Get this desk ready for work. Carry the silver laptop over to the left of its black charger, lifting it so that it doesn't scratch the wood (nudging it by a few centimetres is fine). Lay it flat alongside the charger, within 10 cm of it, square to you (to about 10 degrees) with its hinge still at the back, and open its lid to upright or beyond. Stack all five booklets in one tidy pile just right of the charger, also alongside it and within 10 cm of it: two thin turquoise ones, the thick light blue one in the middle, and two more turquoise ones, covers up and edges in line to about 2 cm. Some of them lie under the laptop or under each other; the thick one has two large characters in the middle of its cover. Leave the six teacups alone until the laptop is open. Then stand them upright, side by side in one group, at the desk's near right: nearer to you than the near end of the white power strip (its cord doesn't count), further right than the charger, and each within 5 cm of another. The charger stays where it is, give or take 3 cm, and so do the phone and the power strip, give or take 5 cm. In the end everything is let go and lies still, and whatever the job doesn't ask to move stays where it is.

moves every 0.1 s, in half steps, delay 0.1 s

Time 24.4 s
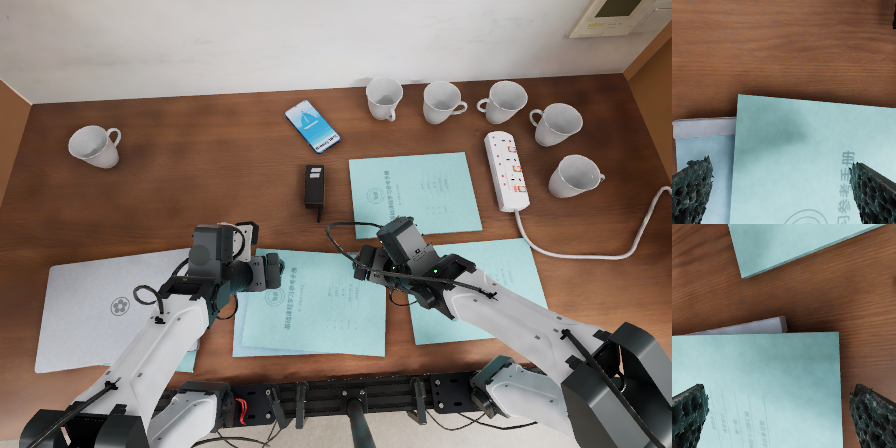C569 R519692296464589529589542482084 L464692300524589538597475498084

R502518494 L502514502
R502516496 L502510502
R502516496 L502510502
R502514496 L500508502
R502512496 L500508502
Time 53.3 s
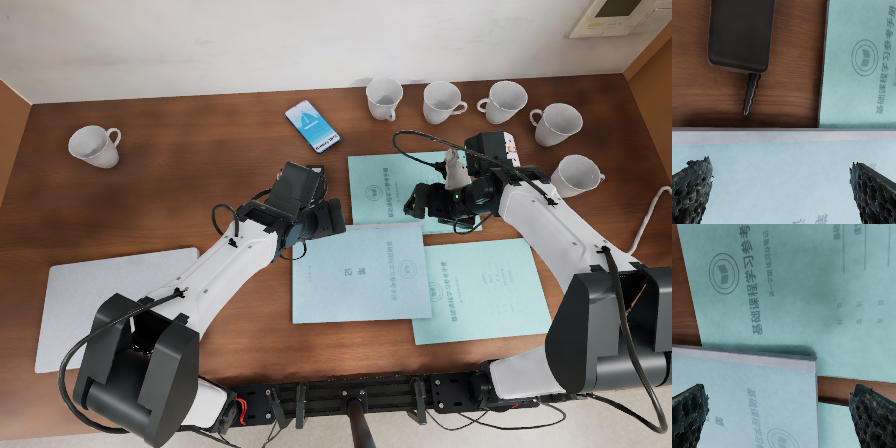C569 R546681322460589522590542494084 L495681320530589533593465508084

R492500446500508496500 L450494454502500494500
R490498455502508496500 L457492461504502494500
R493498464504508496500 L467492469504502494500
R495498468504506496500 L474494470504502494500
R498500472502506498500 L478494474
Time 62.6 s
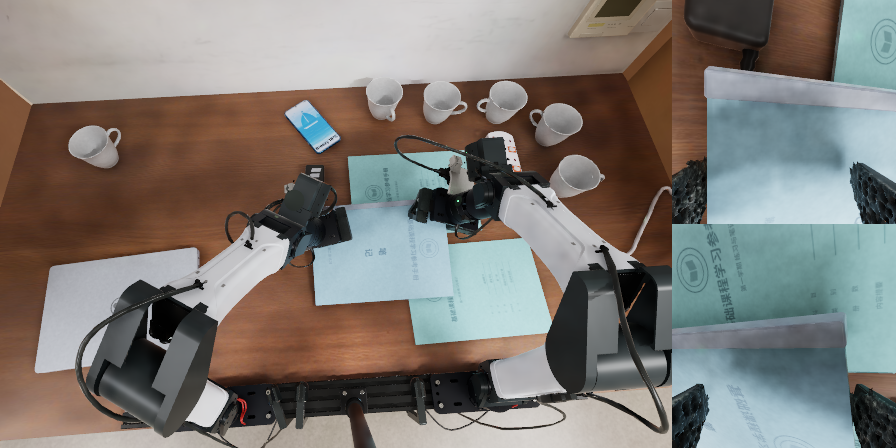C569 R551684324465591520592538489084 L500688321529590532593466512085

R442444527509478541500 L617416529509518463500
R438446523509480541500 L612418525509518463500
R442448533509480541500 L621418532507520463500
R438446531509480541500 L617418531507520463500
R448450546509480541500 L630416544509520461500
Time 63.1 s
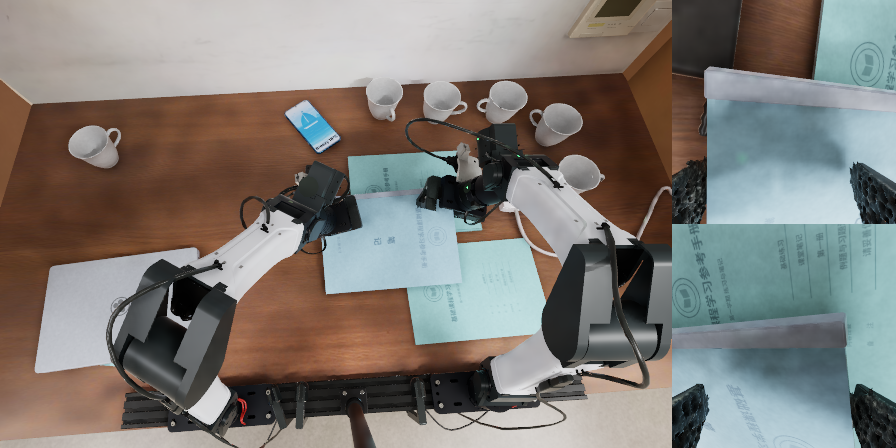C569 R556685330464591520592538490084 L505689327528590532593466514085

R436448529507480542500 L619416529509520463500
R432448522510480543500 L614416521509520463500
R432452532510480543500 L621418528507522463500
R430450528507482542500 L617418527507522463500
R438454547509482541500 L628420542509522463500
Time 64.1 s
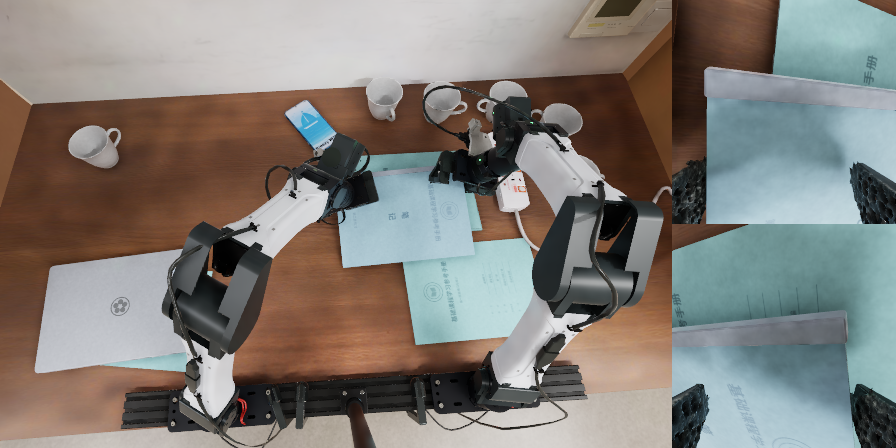C569 R564687344464591520592538492084 L513690340528591532593466515085

R422450526509482541500 L620414520509524463500
R419452519507482542500 L617416513509524461500
R412452505507482542500 L610414497507524461500
R418452523507482542500 L619414512507524461500
R417452521507484542500 L619414512507524461500
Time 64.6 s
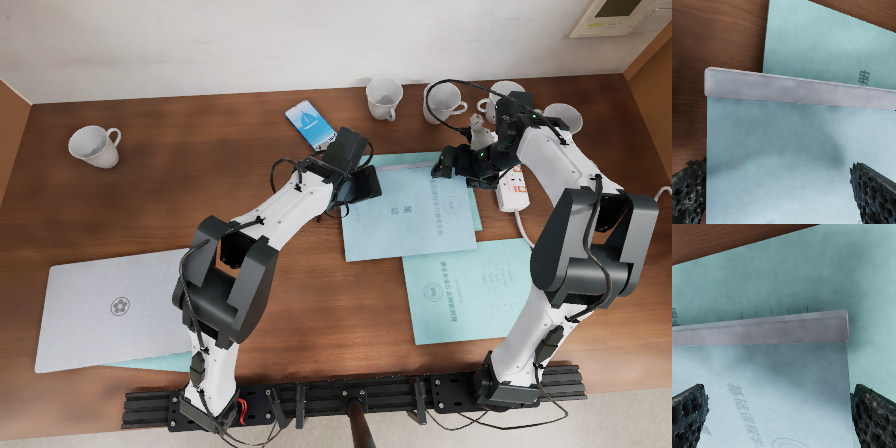C569 R566687348464591520592538492084 L515691344527591532593467515085

R415452515507484542500 L617414505509524461500
R415452517507482542500 L617414507509524461500
R415450517507482542500 L617414507509524461500
R418454525509482541500 L621416512509524461500
R413452515507484542500 L617416505507524463500
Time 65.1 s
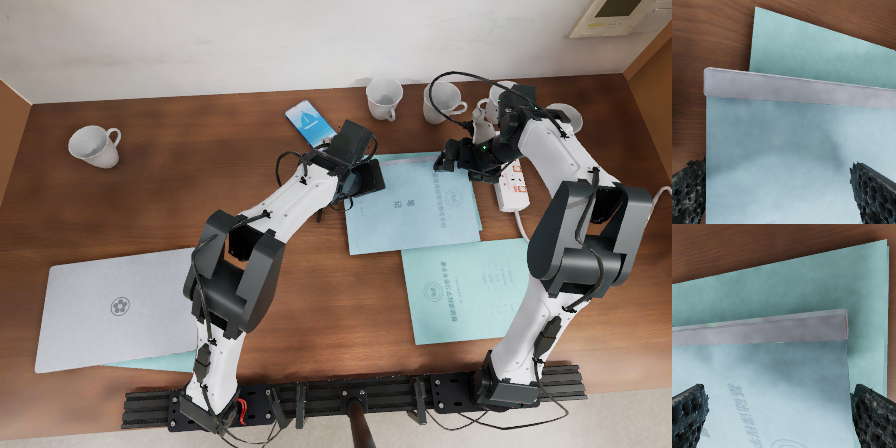C569 R568688352464591520592538492084 L517691348527590533593466515085

R413452517508484544500 L619416506507524463500
R411450511508482544500 L616414501507524463500
R411452515507482542500 L619414502509524461500
R411452515507482542500 L619416502509524461500
R409450511507482542500 L616416499509524461500
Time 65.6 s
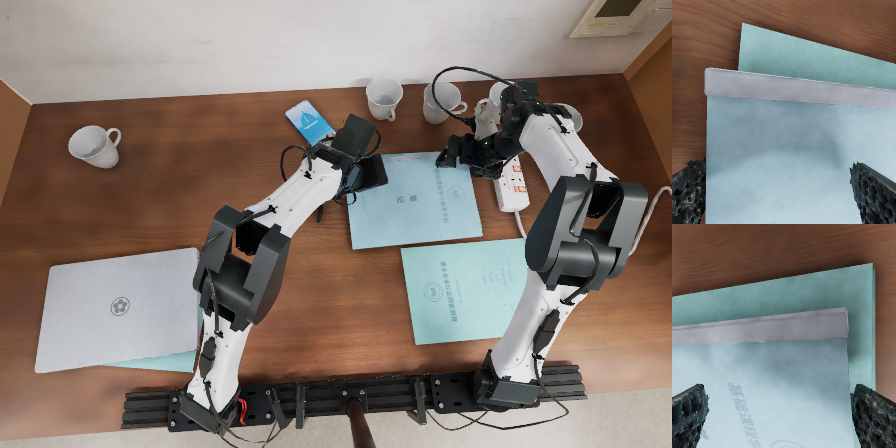C569 R569688355464591520592538492084 L519692351527590533593466515085

R409452511507482542500 L616416499507524463500
R409450513507482542500 L618414500507524463500
R409450511507484542500 L616414499509524461500
R407452512508484544500 L616414497509524461500
R407452514508482544500 L618416496507524463500
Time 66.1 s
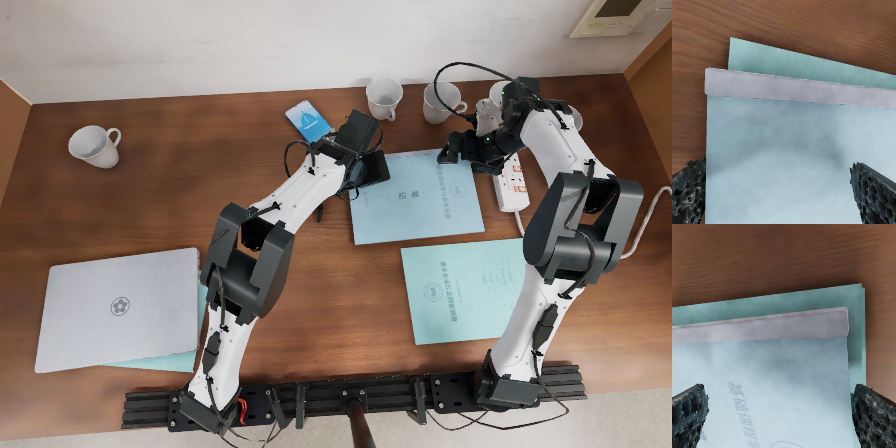C569 R571689357464591520592538493084 L520692354527591532593467515085

R407450512507482542500 L616416497507524463500
R404450508507482542500 L616416493507524461500
R402448504507482542500 L613414489507524461500
R402448504507484542500 L613414487507524461500
R402450502507484542500 L611414485507524463500
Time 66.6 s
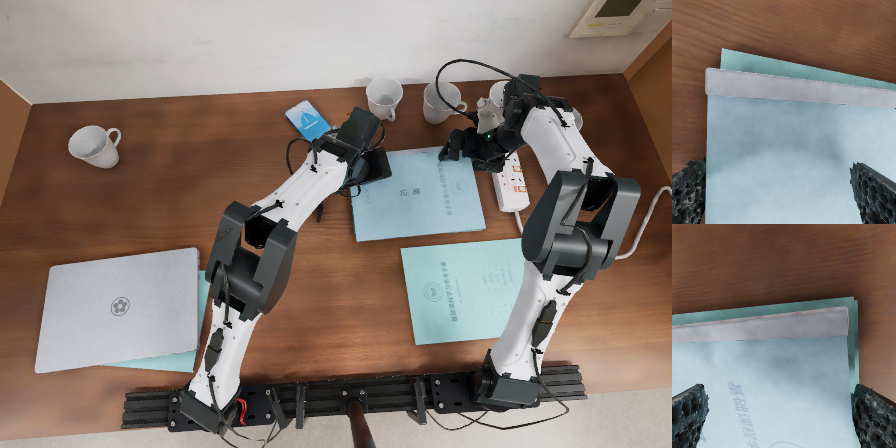C569 R572689359464591520592538493084 L521692355527590533593466515085

R402450500508484544500 L611414485507524463500
R402450500508484544500 L611414485507524463500
R400450498505482542500 L611414485507524463500
R400450498505482542500 L611414485507524461500
R400450500507484542500 L611416485507524461500
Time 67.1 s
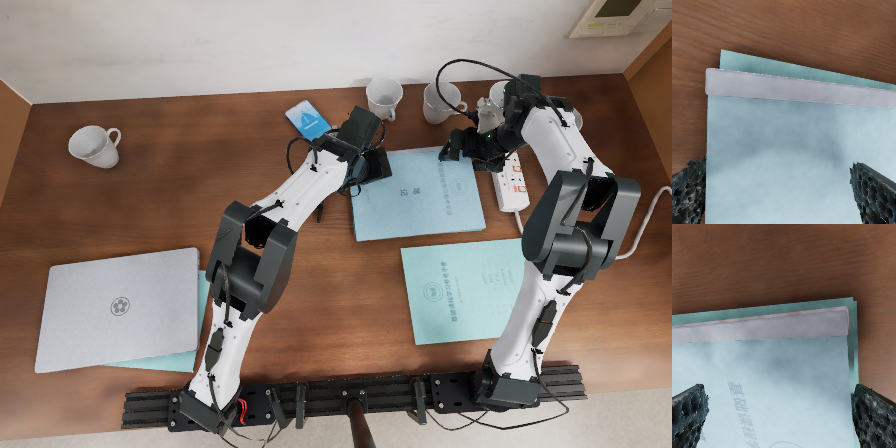C569 R572689359464591520592538493084 L521692355527591533593467515085

R402462500505484542500 L611426485507526463500
R404474498505484542500 L613436485505526463500
R404478498503486542500 L613440485505526463500
R403482496503486542500 L613444485505526463500
R403484492501486542500 L611446485505528463500
R403484490501486542500 L611452485505528463500
R405480488499486542500 L613452483505526463500
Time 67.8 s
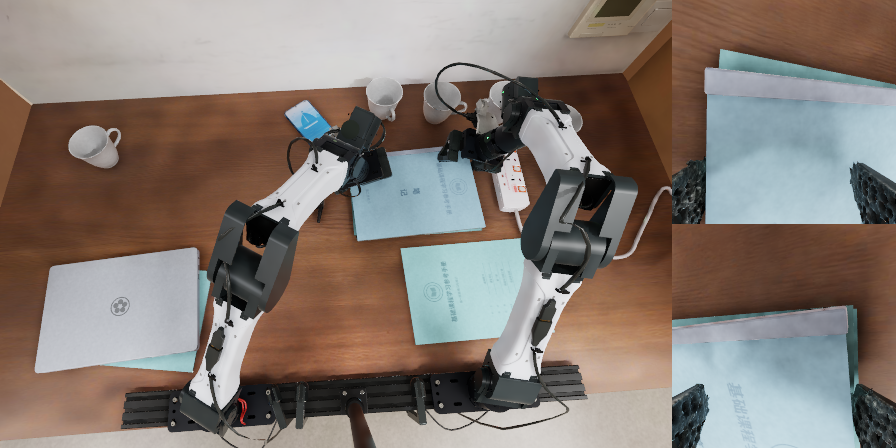C569 R572692360464591521592538493084 L521693356527591532593467515085

R405480488499486542500 L611458483503526464500
R405484488499486542500 L611464483503526464500
R403488486499486542500 L611468481503528464500
R403486486499486540500 L611468481503528464500
R403482486497486540500 L611468479501528466500
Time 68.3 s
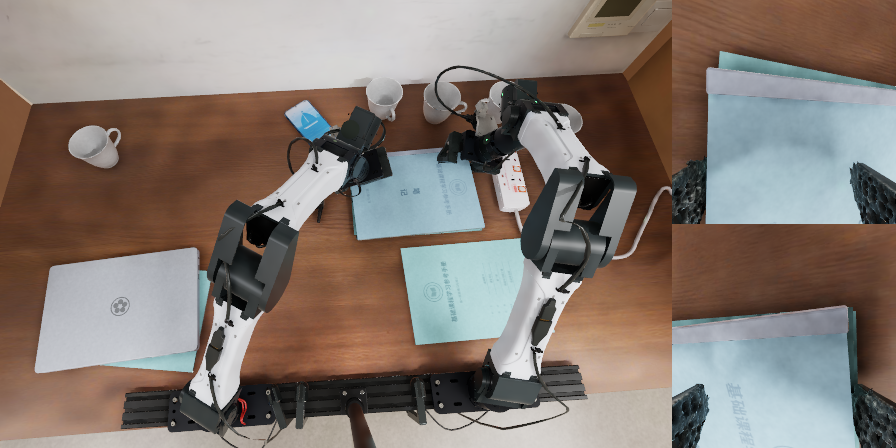C569 R572693360464590522592539493084 L521693356527590533593466515085

R402482484497484540500 L611468477501528466500
R403482486497484540500 L611468477501528464500
R403482486499484540500 L611468477501528464500
R403482486499486540500 L611468477501528466500
R402482484497486540500 L609468477501528466500
R402482484497484540500 L611468477501528464500
R421484486499488534500 L589472485502524470500
R441486489498490528500 L569478490502520476500
R459488491500492524500 L552482498502516480500
R477490494499494518500 L534486503503512484500
R494492495501498512500 L517490511505508490500
R512494499500500506500 L499494516505504494500
R526490498 L485490515505504494500
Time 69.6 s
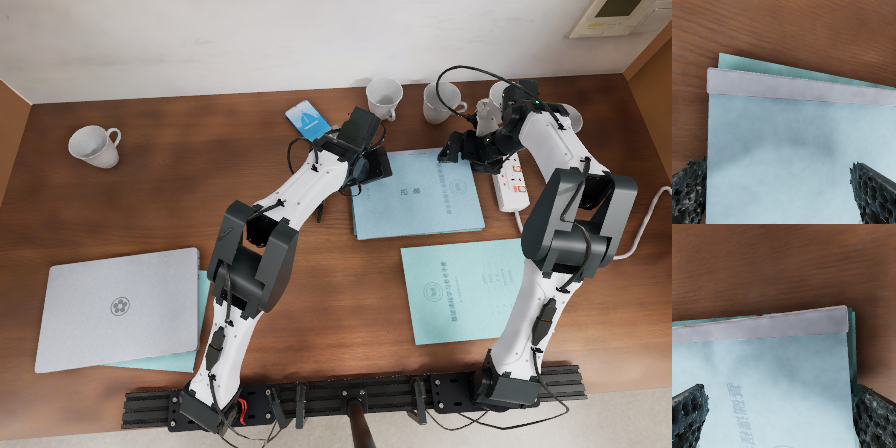C569 R572693360463590522592539493084 L521693356527590533593466515085

R534486499500498504500 L477486514505504494500
R538450499 L480454506504504496500
R532412499508498501500 L480424500
R535410485514496499500 L496418476506502500500
R539422463516496495500 L521404464514502497500
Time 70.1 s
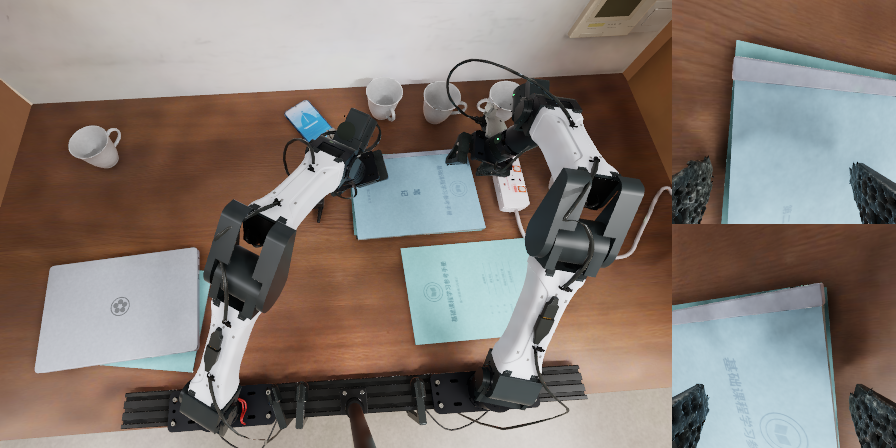C569 R577690357462591516591540490084 L519694353526592529594468515084

R545426440513496493500 L534400449518500499500
R537436459516496495500 L533414463518500497500
R539446457515496493500 L531432459514498499500
R540458445511494491500 L526444452512496501500
R546458428509496489500 L528444444512494503500
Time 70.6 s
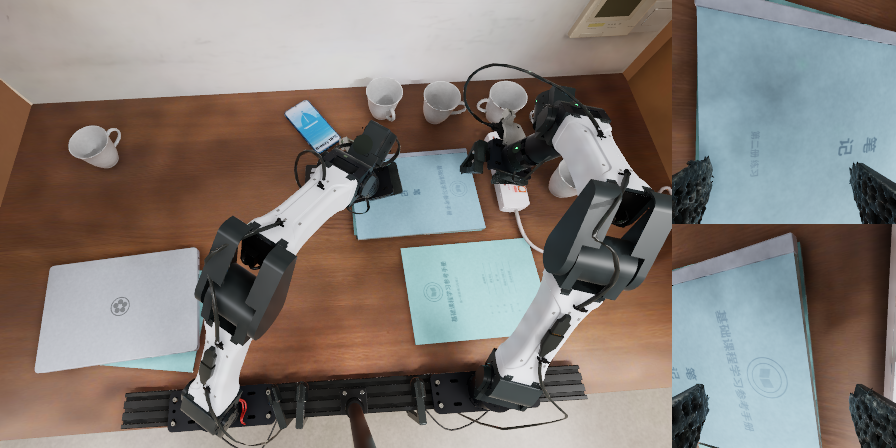C569 R582686345464592516592538490084 L525688341525592531595471512084

R540454453513496489500 L523438464514494499500
R538456453515496489500 L527436462516494499500
R540464445513494489500 L527442456516494499500
R544468426509494489500 L528446446514492501500
R538468451511496489500 L525446462514494499500
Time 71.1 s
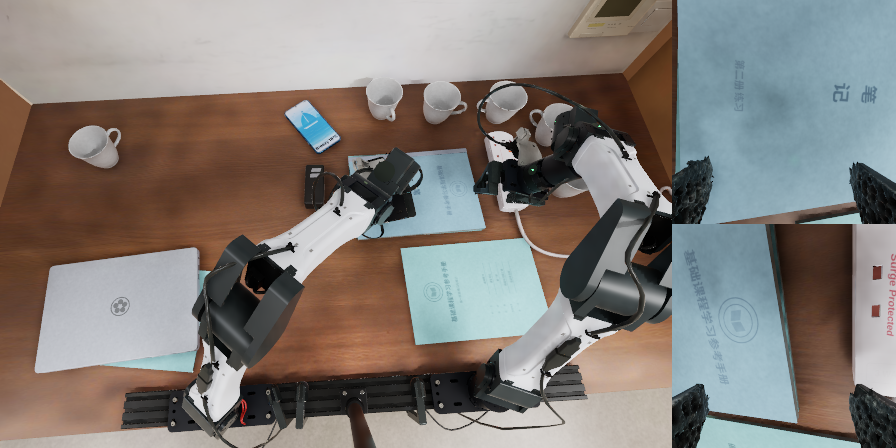C569 R588684332467593516593535491084 L531687328520592534596475511084

R538470451513494489500 L525448462514494497500
R538476443511494489500 L524454454514492499500
R544480426509494487500 L530456445514492499500
R536476451511494489500 L525454462514494497500
R534478453511494489500 L523454464514492497500
